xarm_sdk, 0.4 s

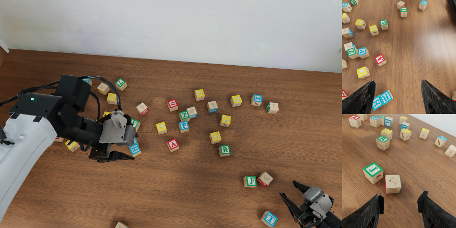R 261 -341 79, 71 55 -43, 66 -73 16, 53. L 309 110 207, 0 -73 -68, -100 -1 1, 60. Camera 152 -12 747, 43 5 -90, 10 -99 -1
right.set_servo_cartesian([260.8, -340.6, 78.9, 160.0, -62.4, 60.1])
right.set_gripper_position(428)
left.set_servo_cartesian([309.0, 110.2, 206.9, 178.9, -47.2, -88.4])
left.set_gripper_position(492)

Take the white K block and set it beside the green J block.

finish()
